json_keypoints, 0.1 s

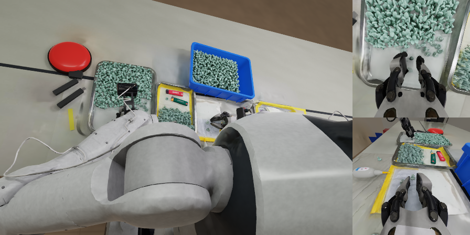R 345 -91 34, 0 99 -16, 100 1 9, 15. L 338 276 36, 60 11 -79, 17 -99 0, 22. Camera -63 317 802, 45 -27 -85, -2 -96 29
{"right": {"points": [344.6, -209.5, 53.0, 327.0, -91.3, 32.1, 362.2, -90.8, 35.3]}, "left": {"points": [265.9, 263.0, 130.4, 342.0, 255.4, 35.6, 334.9, 296.3, 35.7]}}

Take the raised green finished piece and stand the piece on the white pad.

{"right": {"points": [344.4, -215.7, 60.8, 322.8, -97.8, 38.3, 365.9, -97.2, 42.2]}, "left": {"points": [266.3, 262.3, 120.0, 341.7, 257.8, 25.1, 335.6, 292.7, 25.2]}}
